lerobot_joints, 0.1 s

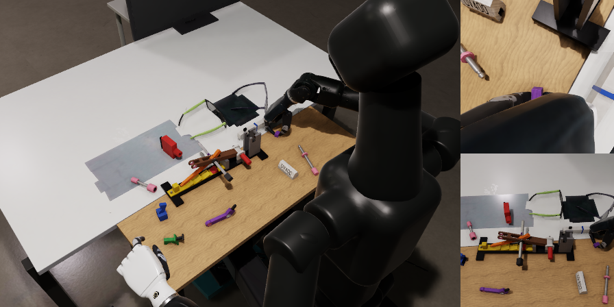R joints -53 -36 46 20 -29 4 55, 491 -190 5, -35 18 -92, 84 49 -22, 13, tips -30 90 169, -32 129 175, -33 99 117, -52 101 114, -69 103 109. L joints 32 36 31 -36 12 4 -5, 277 395 163, 78 -40 -49, 63 44 64, 24, tips -7 88 173, -7 135 184, 6 98 122, 25 101 123, 44 103 122. Camera -267 552 1054, 55 -39 -74, -58 -81 0
{"right_j1.pos": -52.9, "right_j2.pos": -35.5, "right_j3.pos": 45.5, "right_j4.pos": 19.7, "right_j5.pos": -28.9, "right_j6.pos": 4.3, "right_j7.pos": 54.6, "right_grip.pos": 13, "right_thumb_x.pos": -30.5, "right_thumb_y.pos": 90.0, "right_thumb_z.pos": 168.5, "right_index_x.pos": -31.9, "right_index_y.pos": 129.4, "right_index_z.pos": 175.1, "right_middle_x.pos": -32.6, "right_middle_y.pos": 98.6, "right_middle_z.pos": 117.1, "right_ring_x.pos": -51.5, "right_ring_y.pos": 100.6, "right_ring_z.pos": 113.6, "right_little_x.pos": -69.4, "right_little_y.pos": 102.9, "right_little_z.pos": 108.6, "left_j1.pos": 31.6, "left_j2.pos": 36.0, "left_j3.pos": 30.6, "left_j4.pos": -36.1, "left_j5.pos": 12.1, "left_j6.pos": 3.9, "left_j7.pos": -4.7, "left_grip.pos": 25, "left_thumb_x.pos": -7.4, "left_thumb_y.pos": 88.1, "left_thumb_z.pos": 172.9, "left_index_x.pos": -6.6, "left_index_y.pos": 134.6, "left_index_z.pos": 184.2, "left_middle_x.pos": 6.2, "left_middle_y.pos": 98.1, "left_middle_z.pos": 122.3, "left_ring_x.pos": 25.5, "left_ring_y.pos": 100.5, "left_ring_z.pos": 123.3, "left_little_x.pos": 43.9, "left_little_y.pos": 102.9, "left_little_z.pos": 122.1}

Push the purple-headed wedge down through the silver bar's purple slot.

{"right_j1.pos": -52.7, "right_j2.pos": -35.6, "right_j3.pos": 45.4, "right_j4.pos": 19.4, "right_j5.pos": -29.2, "right_j6.pos": 4.3, "right_j7.pos": 54.1, "right_grip.pos": 0, "right_thumb_x.pos": -30.5, "right_thumb_y.pos": 90.0, "right_thumb_z.pos": 168.5, "right_index_x.pos": -31.9, "right_index_y.pos": 129.4, "right_index_z.pos": 175.1, "right_middle_x.pos": -32.5, "right_middle_y.pos": 98.6, "right_middle_z.pos": 117.1, "right_ring_x.pos": -51.5, "right_ring_y.pos": 100.6, "right_ring_z.pos": 113.6, "right_little_x.pos": -69.4, "right_little_y.pos": 102.9, "right_little_z.pos": 108.6, "left_j1.pos": 31.6, "left_j2.pos": 36.0, "left_j3.pos": 30.6, "left_j4.pos": -36.1, "left_j5.pos": 12.1, "left_j6.pos": 3.9, "left_j7.pos": -4.7, "left_grip.pos": 29, "left_thumb_x.pos": -7.4, "left_thumb_y.pos": 88.2, "left_thumb_z.pos": 172.9, "left_index_x.pos": -6.6, "left_index_y.pos": 134.5, "left_index_z.pos": 184.1, "left_middle_x.pos": 6.2, "left_middle_y.pos": 98.1, "left_middle_z.pos": 122.3, "left_ring_x.pos": 25.5, "left_ring_y.pos": 100.5, "left_ring_z.pos": 123.3, "left_little_x.pos": 43.9, "left_little_y.pos": 102.9, "left_little_z.pos": 122.1}
